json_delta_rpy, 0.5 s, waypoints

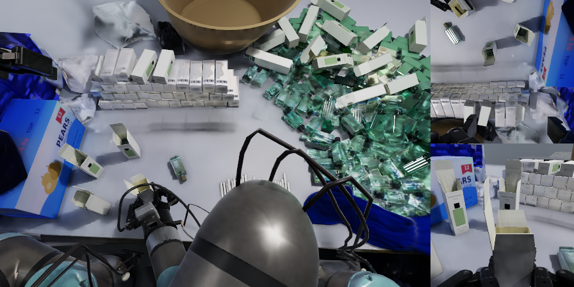R 245 210 62, 75 45 -48, 52 -86 0, 41. L 374 352 402, 44 -1 -90, 2 100 0, 88. Camera 70 -6 756, 43 3 -90, 3 -100 -2

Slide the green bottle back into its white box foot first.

{"right": {"position": {"x": -68.2, "y": -40.6, "z": 61.9}, "rotation": {"roll": -0.5, "pitch": 0.0, "yaw": 0.0}, "grip": 0.63}}
